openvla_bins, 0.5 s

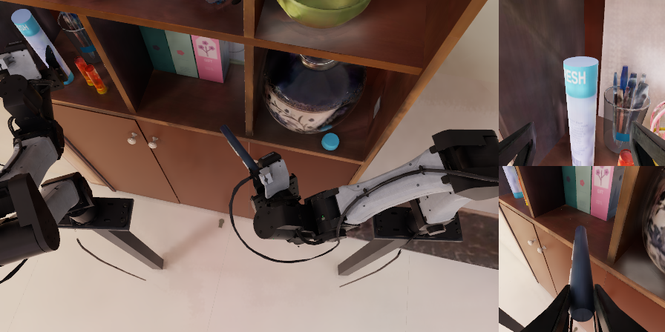R 15 11 845, -48 -62 63, 86 -46 20, 19. L -495 -252 878, -31 -86 41, 95 -29 12, 76. Camera 918, 0 -39 -92

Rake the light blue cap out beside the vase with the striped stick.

104 98 152 139 117 134 0 128 128 128 128 128 128 196
